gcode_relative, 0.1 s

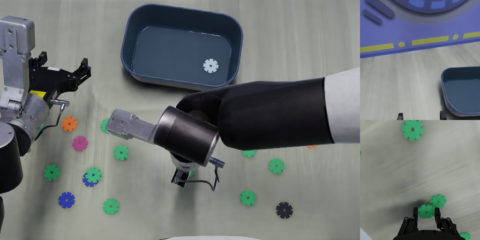R 289 -8 36, 0 0 -100, 90 -44 0, 31. L 462 216 156, 81 -14 -57, -17 -98 -1, 69. Camera 149 2 858, 28 0 -96, -1 -100 -1

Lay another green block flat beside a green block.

T1 G91 G1 X0.0 Y1.4 Z-2.9 A-0.2 B0.1 C-1.1 S24.2
